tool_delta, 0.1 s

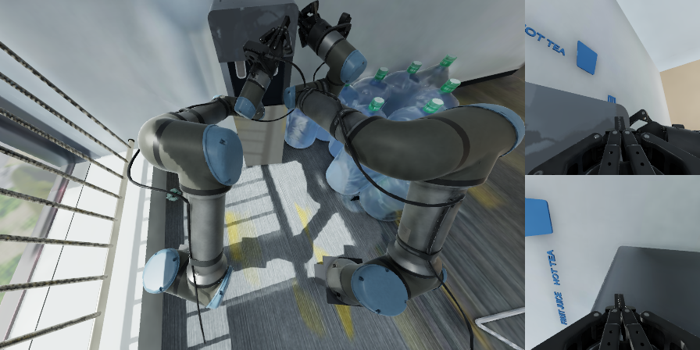R 119 201 768, -49 -19 85, 0 98 21, 0. L 71 193 674, 49 -56 67, 80 -1 -60, 0. Camera 1061, -3 87 48, 100 4 0

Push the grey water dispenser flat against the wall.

R500499500500499500500 L501501498499500500499
